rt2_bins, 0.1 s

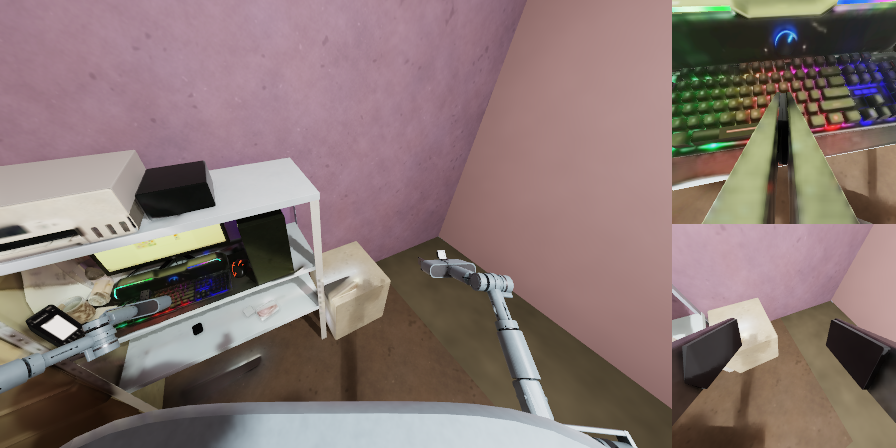R 661 -409 155, 81 0 -59, 2 -100 2, 88. L 534 702 61, 68 20 -71, 30 -95 1, 0. Base. Camera 22 -2 846, 79 0 -61, 0 -100 0

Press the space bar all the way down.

0 128 128 128 128 128 128 1 127 129 127 128 128 128 255 128 128 128
